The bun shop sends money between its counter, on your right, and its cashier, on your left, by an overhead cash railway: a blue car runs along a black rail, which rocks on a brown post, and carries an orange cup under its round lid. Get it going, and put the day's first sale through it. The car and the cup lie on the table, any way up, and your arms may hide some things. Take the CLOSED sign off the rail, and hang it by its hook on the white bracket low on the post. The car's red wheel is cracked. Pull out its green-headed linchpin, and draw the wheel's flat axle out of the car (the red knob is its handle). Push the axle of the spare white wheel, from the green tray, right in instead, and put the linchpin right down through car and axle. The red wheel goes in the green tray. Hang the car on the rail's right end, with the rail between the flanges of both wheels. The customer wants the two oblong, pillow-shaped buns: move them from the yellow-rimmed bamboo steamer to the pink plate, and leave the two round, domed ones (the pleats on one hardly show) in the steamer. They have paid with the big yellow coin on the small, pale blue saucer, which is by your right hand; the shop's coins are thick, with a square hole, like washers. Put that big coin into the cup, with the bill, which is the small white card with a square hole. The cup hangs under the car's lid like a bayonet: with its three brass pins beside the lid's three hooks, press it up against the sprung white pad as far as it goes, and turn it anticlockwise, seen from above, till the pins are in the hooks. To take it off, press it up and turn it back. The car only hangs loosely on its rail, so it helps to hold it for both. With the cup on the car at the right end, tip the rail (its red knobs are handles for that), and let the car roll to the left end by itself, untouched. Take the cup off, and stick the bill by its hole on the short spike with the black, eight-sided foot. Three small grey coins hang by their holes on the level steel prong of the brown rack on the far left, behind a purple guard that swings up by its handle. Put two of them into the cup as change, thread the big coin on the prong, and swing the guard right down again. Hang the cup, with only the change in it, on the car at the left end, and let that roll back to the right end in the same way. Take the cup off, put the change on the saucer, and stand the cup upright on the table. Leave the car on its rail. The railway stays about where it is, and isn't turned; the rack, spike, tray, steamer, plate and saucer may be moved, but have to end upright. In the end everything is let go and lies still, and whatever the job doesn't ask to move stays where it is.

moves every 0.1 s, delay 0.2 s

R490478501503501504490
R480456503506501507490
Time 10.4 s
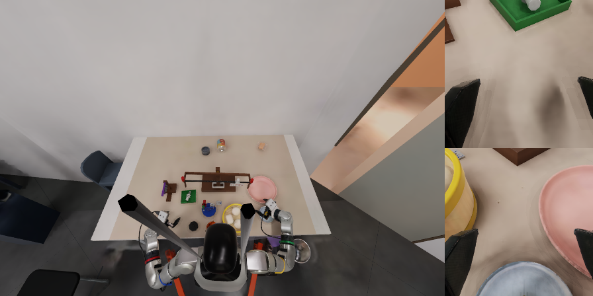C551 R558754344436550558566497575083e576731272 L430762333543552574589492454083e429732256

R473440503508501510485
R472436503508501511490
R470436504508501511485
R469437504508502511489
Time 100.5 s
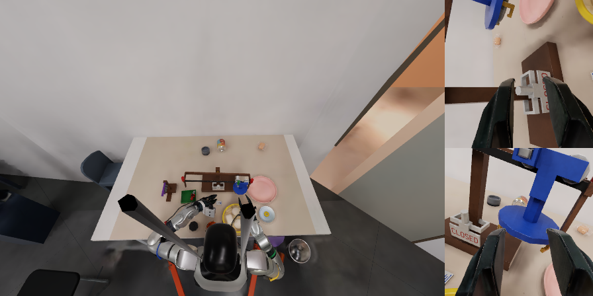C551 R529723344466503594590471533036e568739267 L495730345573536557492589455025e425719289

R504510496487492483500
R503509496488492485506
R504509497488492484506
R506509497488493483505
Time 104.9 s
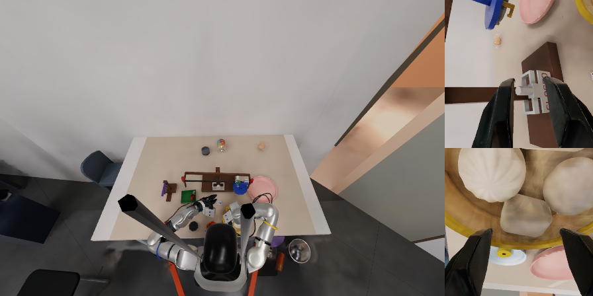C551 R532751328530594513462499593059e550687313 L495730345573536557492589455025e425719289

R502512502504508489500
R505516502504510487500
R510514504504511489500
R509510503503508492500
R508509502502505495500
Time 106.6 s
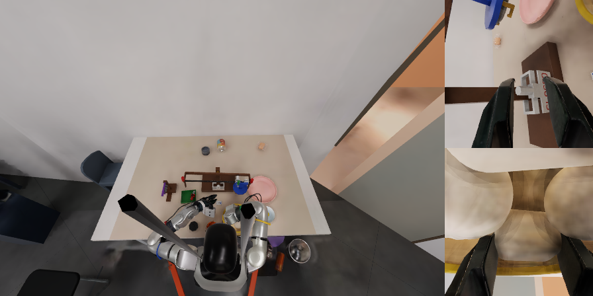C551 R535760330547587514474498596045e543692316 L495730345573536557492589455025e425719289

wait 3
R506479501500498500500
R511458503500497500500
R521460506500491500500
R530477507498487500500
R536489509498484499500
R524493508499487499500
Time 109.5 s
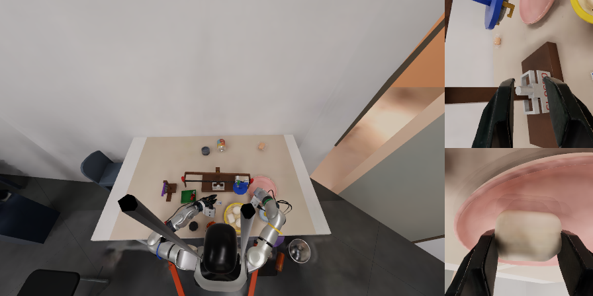C551 R569763363532588534426501568045e561695310 L495730345573536557492589455025e425719289

R502503506
R502503506
R501504505
R501502504
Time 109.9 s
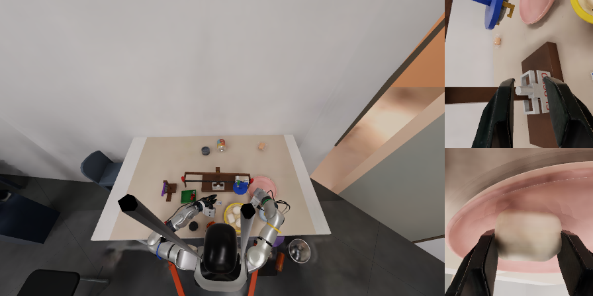C551 R569766364533588535426501568045e560697311 L495730345573536557492589455025e425719289

R501500503501500500518
R501499503501500500518
R501497503501500500511
R502497503
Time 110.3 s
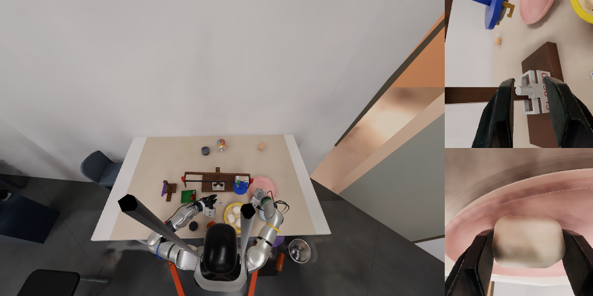C551 R569767365532588535426500568061e560699312 L495730345573536557492589455025e425719289

R502497502
R502497502
R501498502
R501498502
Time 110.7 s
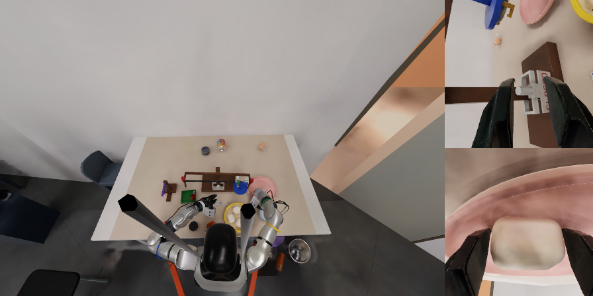C551 R569767365532588535426500568062e560699312 L495730345573536557492589455025e425719289

R501498502
hold
hold
R494481494500500501500
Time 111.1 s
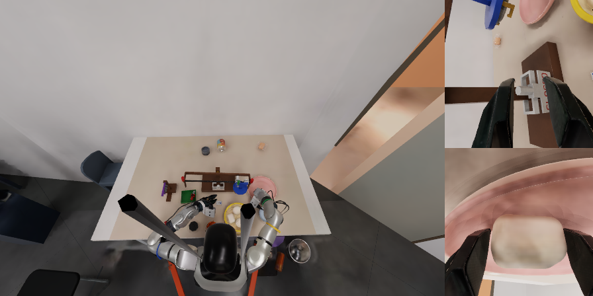C551 R570766365533588535427500568062e560697311 L495730345573536557492589455025e425719289

R489463487499501502500
R488466481496506507500
R486484478493510513500
R484494478491512517500
R484493479491512518500
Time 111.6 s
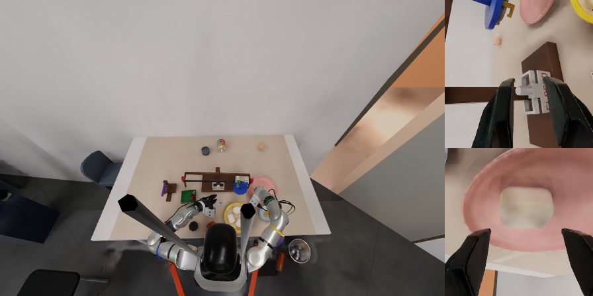C551 R568755361529590532431497572062e564690307 L495730345573536557492589455025e425719289

R478491477493510520500
R475490475494510521500
R469490472497507521500
R465490471500505520500
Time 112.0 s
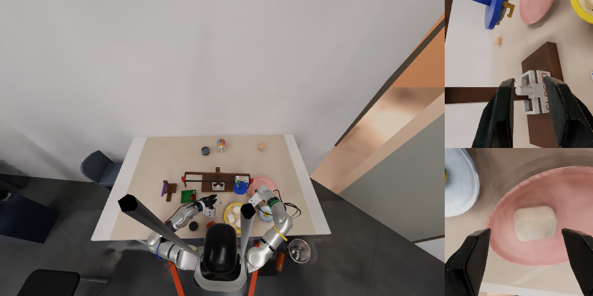C551 R563752353513597521443490582062e568687303 L495730345573536557492589455025e425719289

R469492476501502516500
R469493476501503516500
R467492475501503517500
R472492477501503515500
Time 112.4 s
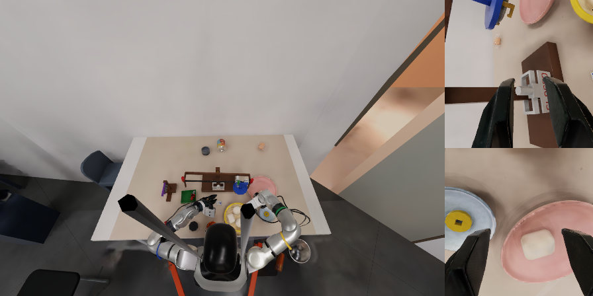C551 R554749345495597522451478585062e573685295 L495730345573536557492589455025e425719289

R467494477501502516500
R465494476501503518500
R471495480501502515500
R469498480496503513500
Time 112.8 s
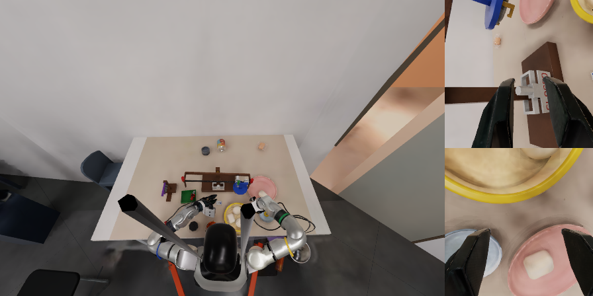C551 R545746337477594526462467586062e576685289 L495730345573536557492589455025e425719289

R466501480491503512500
R463504480485505512500
R464506482481505511500
R466509484480506510500
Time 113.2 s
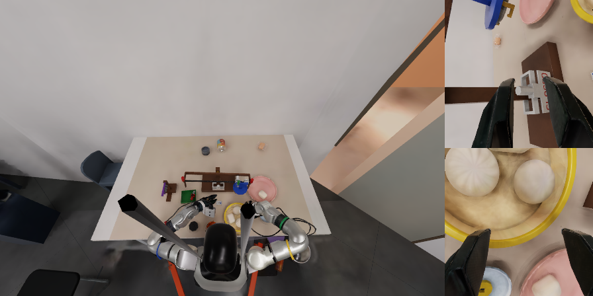C551 R534745331465591521470468590062e577685288 L495730345573536557492589455025e425719289

R472508488482506509500e492508519
R476507490485505508500e494509516
R484502494492503505500
R486500495494502504500
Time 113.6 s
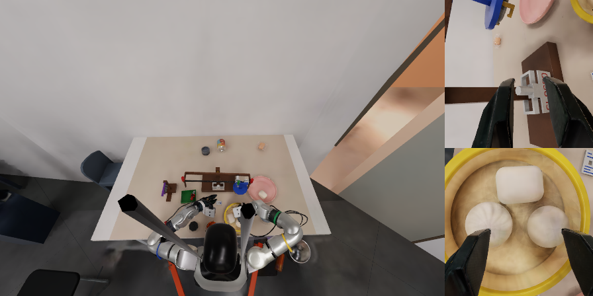C551 R525749327456590504478486597062e573686295 L495730345573536557492589455025e425719289

R488502494493502504500
R486503494492501504500
R488503495493502504500
R488502494494501503500
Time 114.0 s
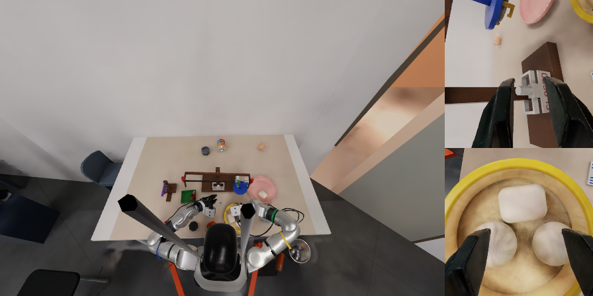C551 R521750326453588499481491598062e572687298 L495730345573536557492589455025e425719289

R489502494494501503500
R489502494494501503500
R491502495495502503500
R494501496497501502500
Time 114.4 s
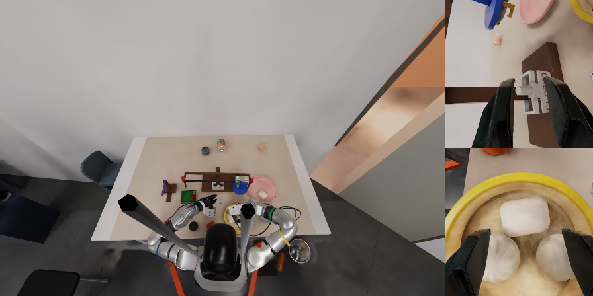C551 R518751325451587494482496598062e571688300 L495730345573536557492589455025e425719289

R496500496
R497500496
R497500496
R497500496
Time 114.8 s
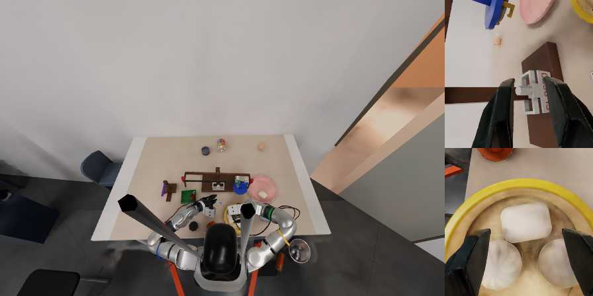C551 R517751325450586494483497599062e570688301 L495730345573536557492589455025e425719289

R498500497
R498500498
hold
hold
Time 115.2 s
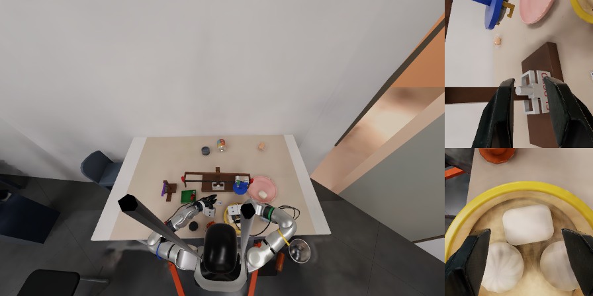C551 R516751324449586493483498599062e570688301 L495730345573536557492589455025e425719289

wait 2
R501506501498502506500
R502512503497503512500
R500514505499503515500
R498511506501502511500
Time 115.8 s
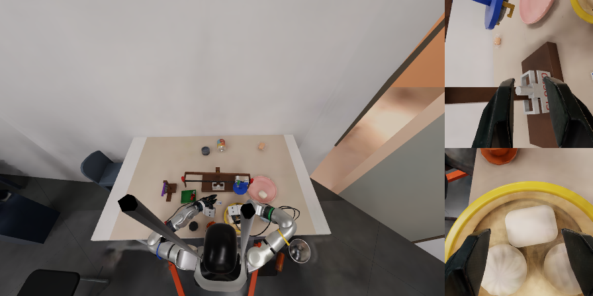C551 R516753324444582491486502599062e571691301 L495730345573536557492589455025e425719289

R497508505502501508500
R496506503502500504500
R496506501
R495506500
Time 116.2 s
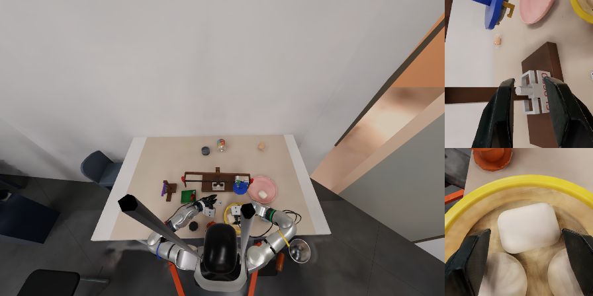C551 R516757325435575492489501599062e572696301 L495730345573536557492589455025e425719289

R496507500
R495507500
R497505500
R499503500501499500480
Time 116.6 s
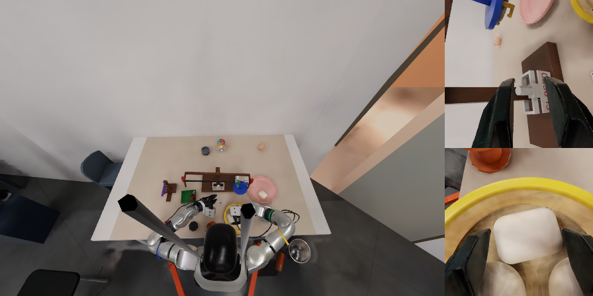C551 R514759325435575492489500599062e571697302 L495730345573536557492589455025e425719289

R501501500501500500480
R501501500501499500488
hold
hold
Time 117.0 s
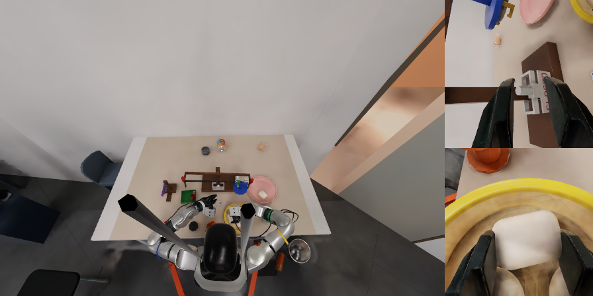C551 R513760325435575493489500599045e571698302 L495730345573536557492589455025e425719289

hold
R500500500500500500507
hold
hold
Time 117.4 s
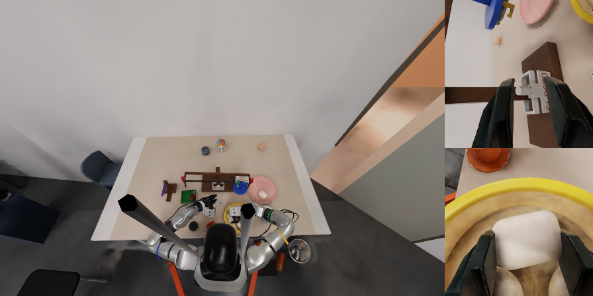C551 R513760325435575493488499599045e572696301 L495730345573536557492589455025e425719289

hold
R504479502500502500500
R508459503500504500500
R519459508499512500500
R524472508498517501500
R519487507497514500500
R520489509498514500500
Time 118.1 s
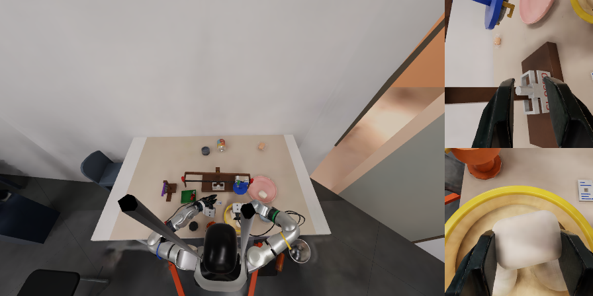C551 R520748328435576502500497600045e575691295 L495730345573536557492589455025e425719289

R525488512499516501500
R523490512500514501500
R522492514499515501500
R525493519499518500500
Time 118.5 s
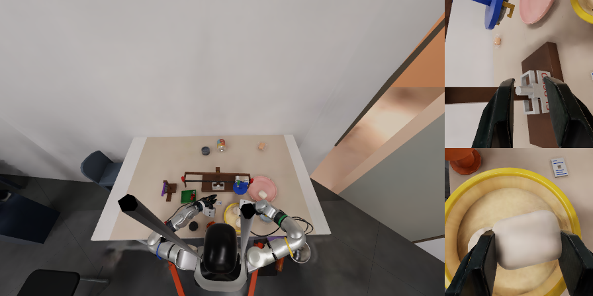C551 R529744332436576514518497598045e578689289 L495730345573536557492589455025e425719289

R531494526499523501500
R531497530499524501500
R521498523500517501500
R520503524500516501500
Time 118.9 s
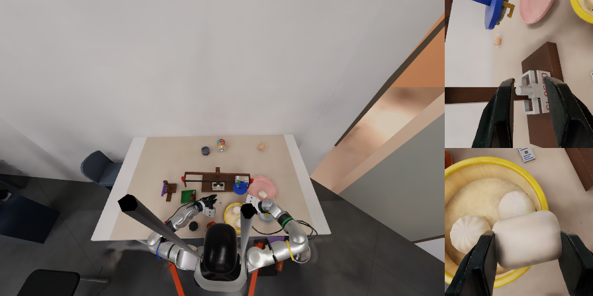C551 R537743339440576527539498592045e579689287 L495730345573536557492589455025e425719289

R520506528500517502500
R518505526500515502500
R518504529501516502500
R519505533501518502500
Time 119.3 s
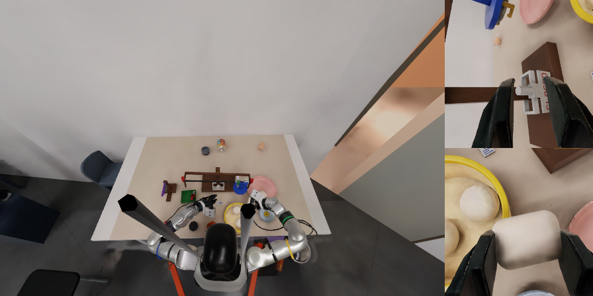C551 R544745347446576537556499583045e578690289 L495730345573536557492589455025e425719289

R516504530501516502500
R519504531501517502500
R521505533501519502500
R516504529501516502500e494512513
